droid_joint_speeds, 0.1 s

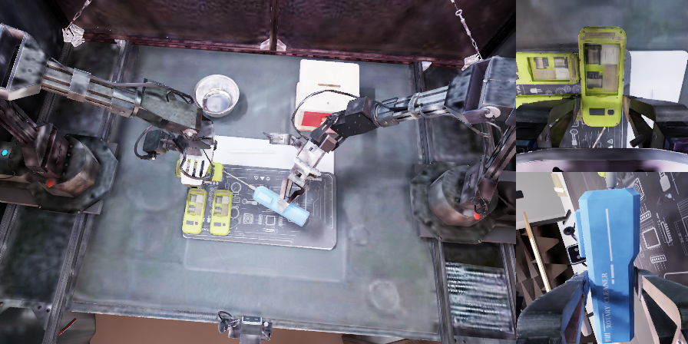R joints -18 15 36 85 58 -47, -58 -51 81, -72 51 -47, 39 -27 -88, 35. L joints 5 4 29 0 58 -176, 18 132 71, 0 0 -100, 100 -3 0, 46. Camera -293 4 865, 37 1 -93, 7 -100 2

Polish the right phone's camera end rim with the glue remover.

[-0.05, 0.01, -0.01, -0.01, 0.02, 0.00, 1.00, 0.00, 0.00, 0.00, 0.00, 0.00, 0.00, 0.98]
